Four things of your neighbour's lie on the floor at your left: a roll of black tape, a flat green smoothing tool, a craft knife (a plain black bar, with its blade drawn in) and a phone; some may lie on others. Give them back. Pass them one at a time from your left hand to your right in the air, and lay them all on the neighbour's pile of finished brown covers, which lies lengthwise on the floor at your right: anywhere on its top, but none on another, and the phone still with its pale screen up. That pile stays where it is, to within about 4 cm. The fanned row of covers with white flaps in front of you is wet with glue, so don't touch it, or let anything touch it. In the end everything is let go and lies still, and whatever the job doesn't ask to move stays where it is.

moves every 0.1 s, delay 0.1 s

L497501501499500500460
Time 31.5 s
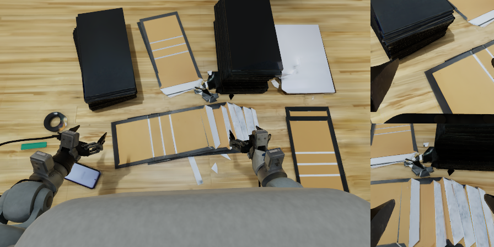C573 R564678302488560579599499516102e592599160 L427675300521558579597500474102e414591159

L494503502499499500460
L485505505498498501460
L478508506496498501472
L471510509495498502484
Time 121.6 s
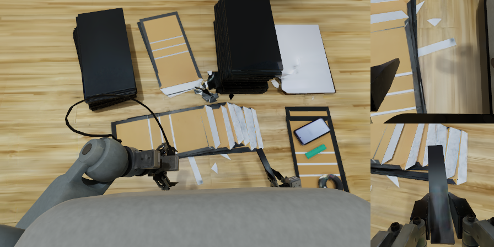C573 R596701264479565573596501527022e624572167 L505673264555584502503500400101e410614190

R532501498501519500490e478506482
R532501498501519500490e477507483
R533503499502519500490
R532504501502519499490
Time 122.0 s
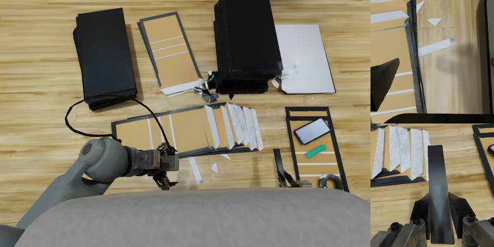C573 R609702262500564577600501499022e615575160 L505673264555584502503500400101e411614189

R532505502501519499490
R530506503501519500490
R531507504502519500490
R530507505502519499490
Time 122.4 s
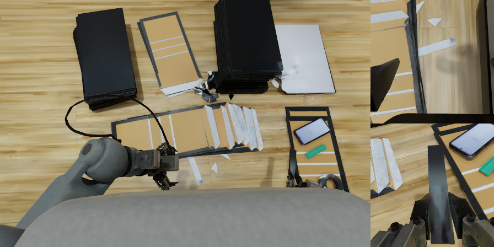C573 R622704263522563575596501472022e607581157 L505673264555584502503500400101e411615189

R531508505502519499490
R530507505502519499490
R531508504501519499490
R530507504501519499490 Le505502498
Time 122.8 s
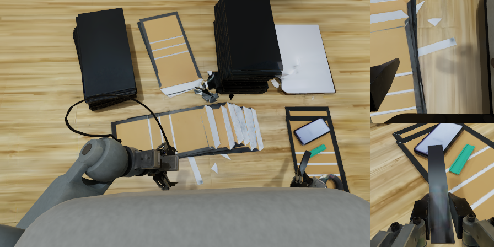C573 R635708264542561567584500446022e599591158 L505673264555584502503500400101e411615189

R531507505502519499490 Le505502497
R530508505502519499490
R518504504501511499490
R516503504501509500490
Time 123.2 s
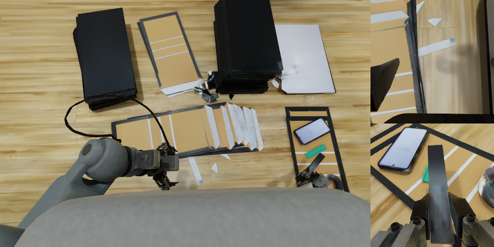C573 R646711265559560555568500426022e593601162 L505673264555584502503500400101e412615189

R520505500500512500490
R519504503501512499490
R510502503501507499490e505508510
R509502501500505499490e508505509
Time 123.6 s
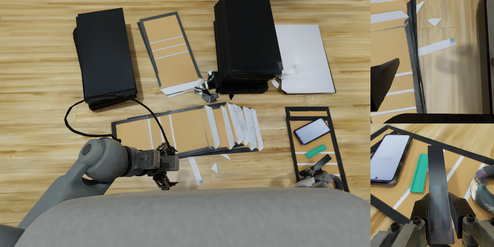C573 R652712265567559546556501417022e590606165 L505673264555584502503500400101e412615189

R510503501500505500490
R509503502501506500490
R509502501500505499490
R508502501500505499490e505505508
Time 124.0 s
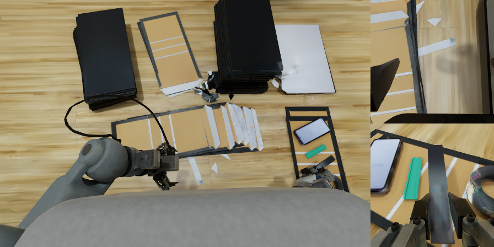C573 R656713265570558541550501413022e591609168 L505673264555584502503500400101e412615188

R506501501500503500490e508502506
R505501502500502500490
R506502500500504500490
R505501501500503500490
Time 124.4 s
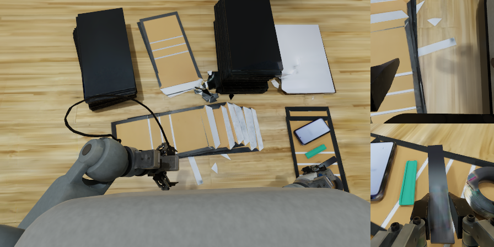C573 R658714266573558537545500411022e593610171 L505673264555584502503500400101e412615188

R502500501
hold
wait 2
R504505500
R506510502
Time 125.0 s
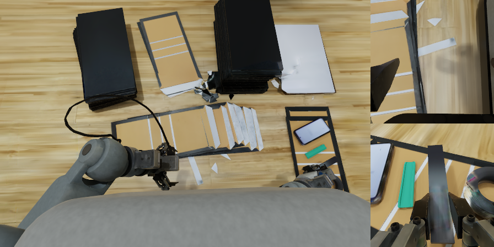C573 R659714266573558536544500410022e592612172 L505673264555584502503500400101e412615188

R510516504
R512518506
R511518505
R506510503
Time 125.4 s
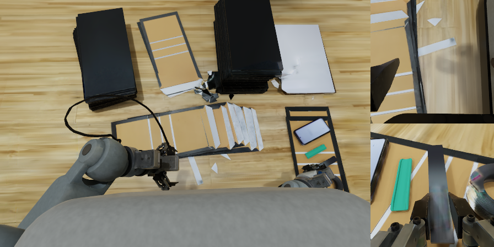C573 R663721267573558535543500410022e593615176 L505673264555584502503500400101e412615188

R502509501
R501510502
R501511502e505504509
R501509501e505503508
